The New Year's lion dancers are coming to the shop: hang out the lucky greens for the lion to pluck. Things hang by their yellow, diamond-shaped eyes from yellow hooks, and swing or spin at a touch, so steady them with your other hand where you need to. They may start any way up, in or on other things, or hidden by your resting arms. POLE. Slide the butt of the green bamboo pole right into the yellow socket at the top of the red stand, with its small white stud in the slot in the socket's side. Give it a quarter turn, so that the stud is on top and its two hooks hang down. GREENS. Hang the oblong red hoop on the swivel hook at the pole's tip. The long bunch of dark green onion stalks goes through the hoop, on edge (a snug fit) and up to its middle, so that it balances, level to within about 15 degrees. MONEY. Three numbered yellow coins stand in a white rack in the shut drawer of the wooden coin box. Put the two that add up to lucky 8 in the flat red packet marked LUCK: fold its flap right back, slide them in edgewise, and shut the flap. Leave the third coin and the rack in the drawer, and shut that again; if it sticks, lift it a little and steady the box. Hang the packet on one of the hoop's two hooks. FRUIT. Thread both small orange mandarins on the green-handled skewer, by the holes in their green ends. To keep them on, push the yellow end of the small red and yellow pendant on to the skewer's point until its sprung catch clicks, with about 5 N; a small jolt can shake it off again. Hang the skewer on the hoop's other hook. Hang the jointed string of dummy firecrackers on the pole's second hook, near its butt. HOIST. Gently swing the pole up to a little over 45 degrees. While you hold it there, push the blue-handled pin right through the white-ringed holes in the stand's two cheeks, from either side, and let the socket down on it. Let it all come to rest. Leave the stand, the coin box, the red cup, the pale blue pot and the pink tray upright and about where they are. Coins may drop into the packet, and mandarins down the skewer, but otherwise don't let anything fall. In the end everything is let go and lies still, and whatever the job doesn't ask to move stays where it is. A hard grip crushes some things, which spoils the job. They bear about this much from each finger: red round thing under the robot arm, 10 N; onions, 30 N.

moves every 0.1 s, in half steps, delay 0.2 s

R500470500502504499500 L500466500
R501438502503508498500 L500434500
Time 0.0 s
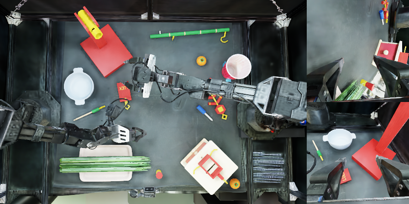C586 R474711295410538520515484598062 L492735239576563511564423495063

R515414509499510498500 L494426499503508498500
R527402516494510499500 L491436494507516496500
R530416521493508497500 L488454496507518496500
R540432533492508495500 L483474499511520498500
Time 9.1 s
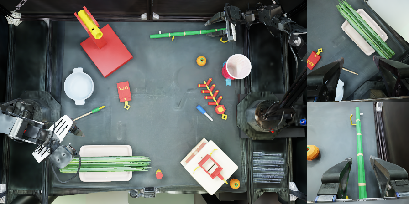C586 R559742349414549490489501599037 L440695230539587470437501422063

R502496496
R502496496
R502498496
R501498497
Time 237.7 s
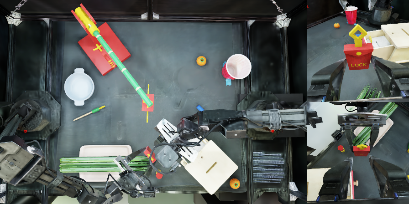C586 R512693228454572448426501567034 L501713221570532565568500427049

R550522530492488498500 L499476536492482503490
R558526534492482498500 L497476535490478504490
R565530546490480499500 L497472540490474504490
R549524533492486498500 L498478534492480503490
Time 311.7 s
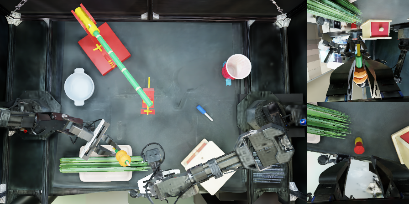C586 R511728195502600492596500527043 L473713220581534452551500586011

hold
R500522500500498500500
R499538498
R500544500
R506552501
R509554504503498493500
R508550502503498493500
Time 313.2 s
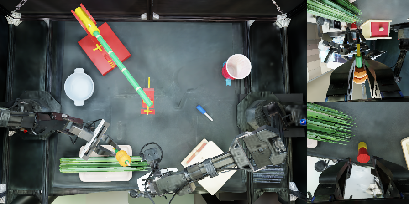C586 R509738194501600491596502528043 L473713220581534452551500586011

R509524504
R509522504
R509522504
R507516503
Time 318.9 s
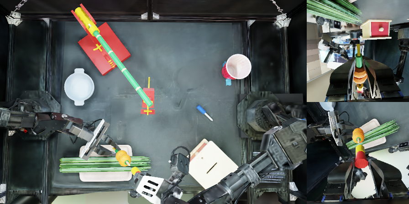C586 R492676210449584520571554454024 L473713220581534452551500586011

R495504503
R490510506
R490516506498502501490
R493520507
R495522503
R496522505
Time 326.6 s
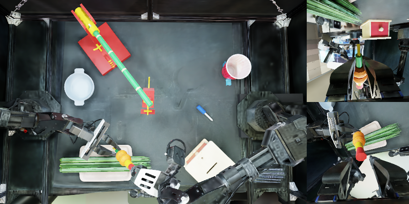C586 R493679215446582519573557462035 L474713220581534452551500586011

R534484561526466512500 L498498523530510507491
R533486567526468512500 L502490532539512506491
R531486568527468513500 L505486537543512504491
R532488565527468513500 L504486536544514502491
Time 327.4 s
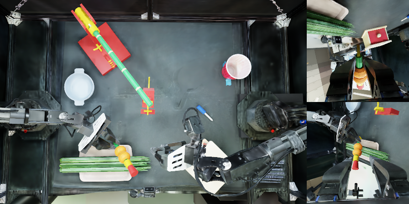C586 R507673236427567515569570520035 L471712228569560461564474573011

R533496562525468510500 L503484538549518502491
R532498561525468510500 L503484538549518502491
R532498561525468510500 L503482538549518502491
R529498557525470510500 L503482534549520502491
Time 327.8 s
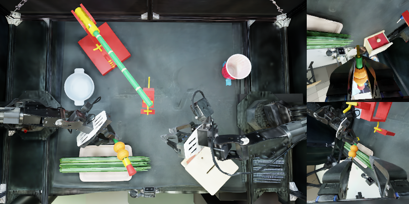C586 R513672245421561510559568544035 L470711234564571471570462560011

R526498555524470508500 L502482532547520503491
R520500549525472510500 L502482529547520503491
R515502545525476510500 L501480531544520502491
R507504536527478509500 L502480529544520502491
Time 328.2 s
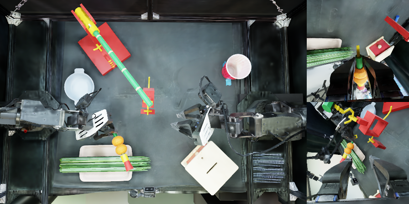C586 R519670255416555504542560568035 L469710240558580485578452541011

R501502531528478511500 L502480529544518502491
R493504526530480509500 L502480529544518502491
R486504523530482509500 L502480529545518504491
R482504521531484511500 L504480528545518504491
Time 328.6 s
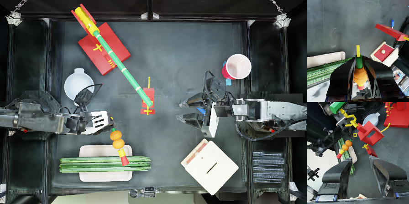C586 R520670260413549501526546585035 L468709246553585501583448520011

R481506519531484511500 L504480528544518505491
R481506519531486511500 L504482528544518505491
R482508521530486509500 L505484530544518505491
R480510520531486508500 L508484528544518505491
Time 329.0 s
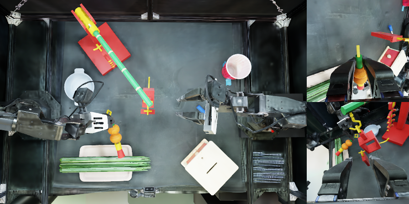C586 R518669263409541500511525596035 L466707252550584519586449498011

R481510522530486509500 L508484528544518505491
R481510522530486509500 L508482528544518505491
R481510522527488509500 L508482528545518507491
R481510522526488507500 L509484530546520506491
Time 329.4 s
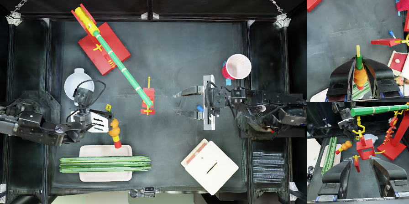C586 R516668265406535497497499600035 L466705258549580535587456479011

R481510522526488507500 L512484530546520506491
R467518519518490505500 L511486529548520508491
R454524513510492505500 L509490530547520510491
R463520509 L511492531547520510491
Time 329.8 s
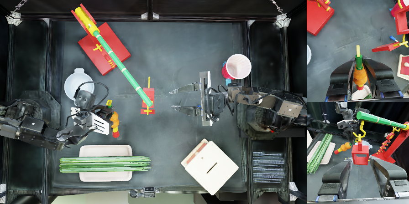C586 R513668267405530495487475596035 L467702264550571550586467461011

R478508507493502500500 L512492530547518510491
R488500508493504500500 L514492529547518510491
R490498506493504500500 L514492529547520510491
R490498506494504499500 L517492530547520510491
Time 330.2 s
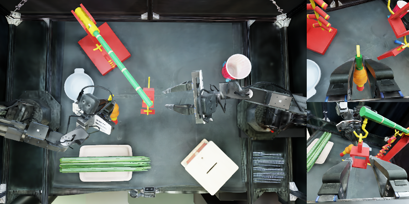C586 R510671268405529493485473595035 L468701269551559563584483448011

R490498506494504499500 L521492529547520510491
R493498504 L523494528544518510491
R497500502 L520494528539516508491
L516494525533512507491
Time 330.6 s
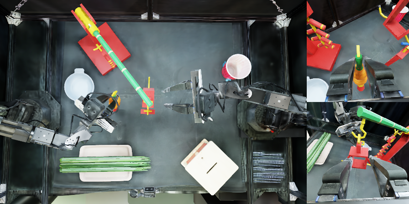C586 R509671268405530494486474596035 L471699274555544570578502437011

L514496522528510506491
L514496517525508505491
L512496516523508507491
L514496515522508505491
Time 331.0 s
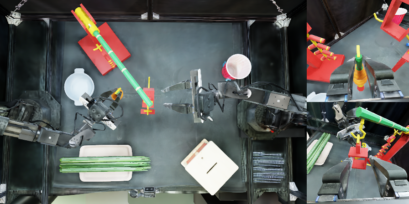C586 R509671269405530494486475596035 L474699278559534574574515434011

L512498516520506506491
L508500512515504505491
L504498507509502504491
L502500503507502503491
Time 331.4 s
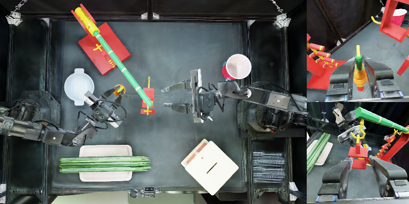C586 R509671269405530494486475596035 L476698280560529575572522434011

hold
hold
hold
hold
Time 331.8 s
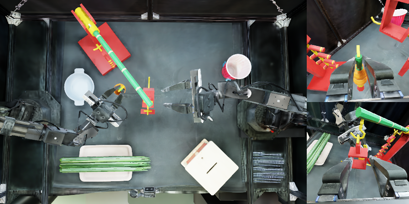C586 R509671269405530494486475596035 L476698280560528575571523434011

hold
hold
hold
hold
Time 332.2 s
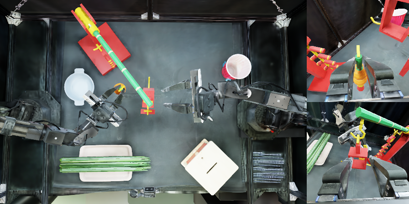C586 R509671269405530494486475596035 L476698280560528575571524434011

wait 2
R482506497499500503500
R465512494
R470510493497502502500
R471508492
R471510492
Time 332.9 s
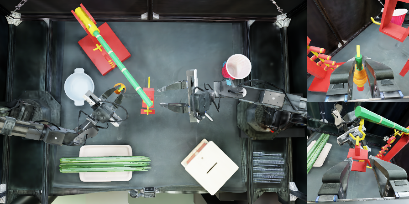C586 R505672269404529495487475596035 L476698280560528575571524434011

R471508492
R474506493
R480504494
R482504495
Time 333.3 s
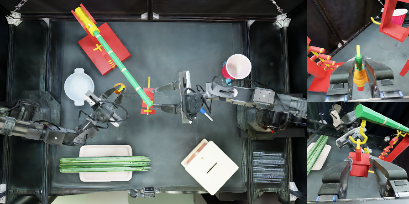C586 R500674268404528495488476596035 L476698280560528575571524434011

R487502494
R487502494
R485502495
R486500493
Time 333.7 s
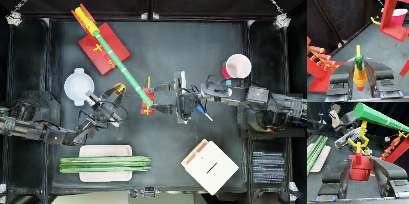C586 R497675268404528495488476596035 L476698280560528575571524434011

R493500493
R497498492
R500496496
R500498496
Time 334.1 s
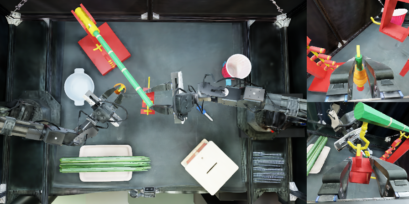C586 R496675268404528496489476596035 L476698280560528575571524434011

R500496496
R500498496
R500498496
R500498496
R501498497
hold
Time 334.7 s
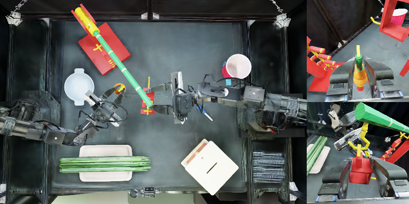C586 R495675268404528495488476596035 L476698280560528575571525434011

hold
hold
R500500500501500502465
R500500500501500502465
R502502499498500501480
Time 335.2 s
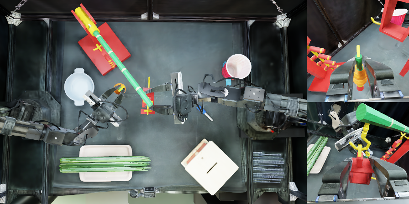C586 R495675267404528495488475596020 L476698280560528575571525434011

R501504502497502499490
R501502502500500500490
R501504502500500500490
R501504502
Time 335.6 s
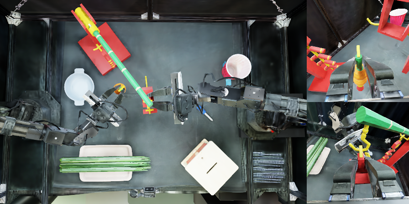C586 R495674267404527495488475596011 L476698280560528575571525434011

R502504499
R501506497496490498490
R501504497496482498490
R498502501494476499490
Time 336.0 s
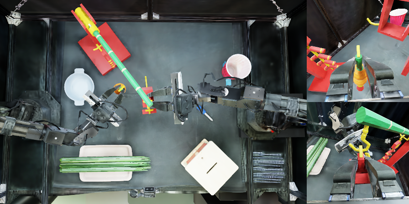C586 R495675266404527492486476596011 L476698280560528575571525434011

R497500502496474498490
R496500500494474499490
R497500499493474497490
R497500499493474497490
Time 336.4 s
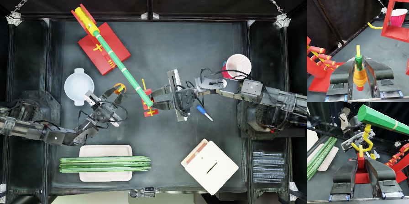C586 R495675266407527477471480593011 L476698280560528575571525434011

R497500499495472496490
R496500500495472496490
R497500499493474497490
R498500501493474497490
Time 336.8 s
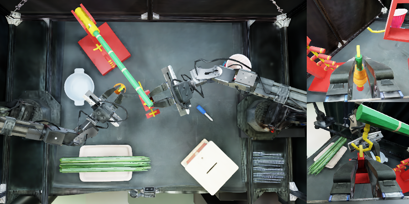C586 R495675265413528460454484588011 L476698280560528575571525434011

R500500500493474497490
R500500500494474494490
R500502500494474494490
R500500500494474494490
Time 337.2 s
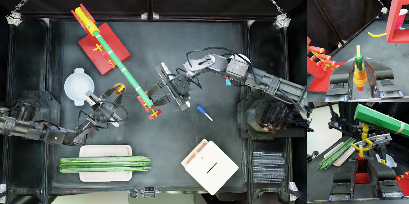C586 R496675264421528445440488579011 L476698280560528575571525434011

R500500500495474496490
R501500502496474493490
R501500502496474493490
R501502502496474493490
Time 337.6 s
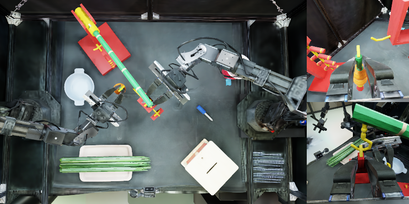C586 R496675263433528431427493568011 L476698280560528575571525434011

R499500503497474495490
R502500503497474495490
R504500502496474493490
R500500504498484497490
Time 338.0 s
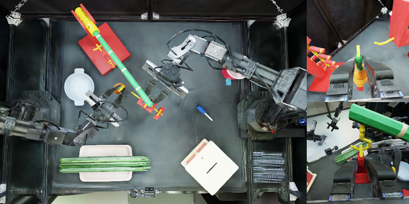C586 R496675262447528420416497555011 L476698280560528575571525434011

R499500506499494498490
R499498506
R499498506
R499500506
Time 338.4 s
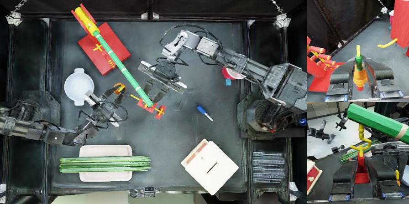C586 R497675262454527416412499548011 L476698280560528575571525434011

R499500506
R499498506
R499498506
hold
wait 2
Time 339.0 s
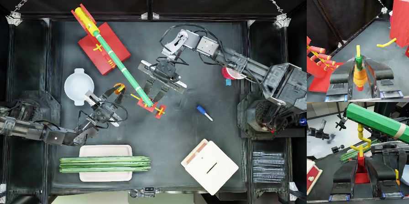C586 R497675263453528416413499548011 L476698280560528575571525434011

hold
L508498495499496498491
L517498486500494500491
L517494486
L518492484
L520492483
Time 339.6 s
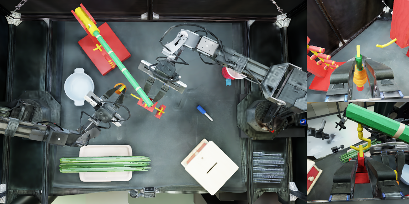C586 R497675263453528416413499549011 L477699280557528577573525437011

L521494484
L520494483
L520494483
L520492483
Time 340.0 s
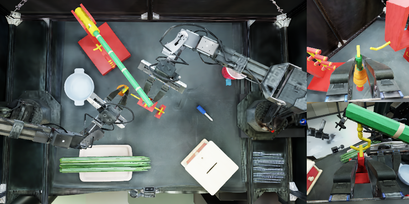C586 R497675263453528416413499549011 L480699279557528577573525437011

L515492486
L510492489
L506492491
L506492491
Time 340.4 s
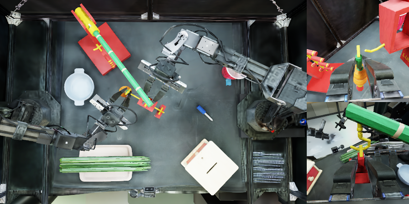C586 R497675263453528416413499549011 L482699278557528577573525437011

L505494492
L505494492
L505494492
L503496493
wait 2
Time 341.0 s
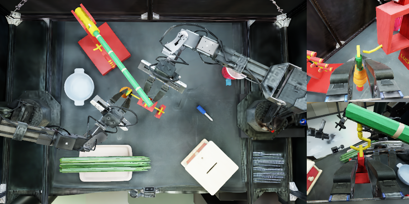C586 R497675263453528416413499549011 L482698276558528577573525436011

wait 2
L502500499
L503502498
L508504497
L510508496
L511510495497500499491
L513510494
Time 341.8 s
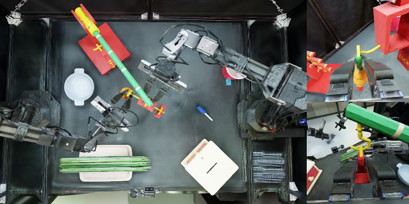C586 R497675263453528416413499549011 L483698276558528577573525436011

L510508496498500497491
L508508495
L510510494498500497491
L510508496
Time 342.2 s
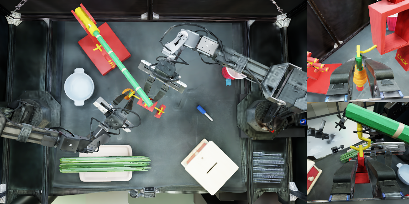C586 R497675263453528416413499549011 L485700275558528577573524436011

L506504498
hold
hold
hold
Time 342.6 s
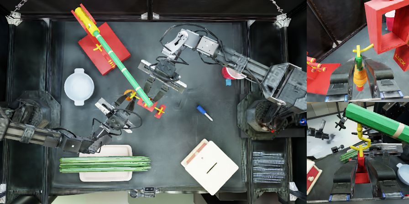C586 R497675263453528416413499549011 L486700275558528576573523436011

hold
hold
hold
hold
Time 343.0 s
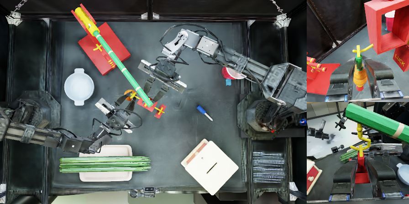C586 R497675263453528416413499549011 L486701275558528576573523436011

L505502497495500492491
L510504494491500482491
L515504493489500479491
L513506494490502480491
L508510495491502482491
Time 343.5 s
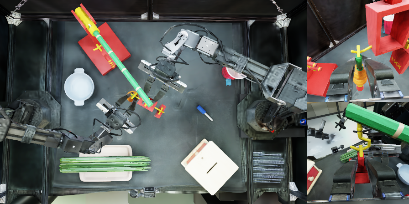C586 R497675263453528416413499549011 L488701274561526575575512435011

L503514498492500484491
L498514501496500493491
L495510503
L493508504
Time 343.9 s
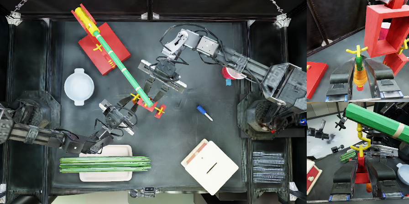C586 R497675263453528416413499549011 L490701272564523573575499434011

L492508505
L492508505
L495504503
L495502503
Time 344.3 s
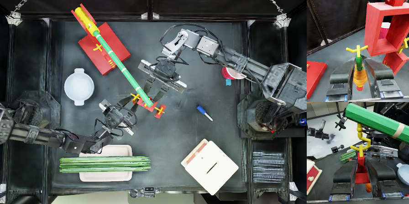C586 R497675263453528416413499549011 L490702272564524573575500434011

L497502502
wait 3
L498502501
hold
L500502500500500500518
L500502500500500500518
L500502500500500500513
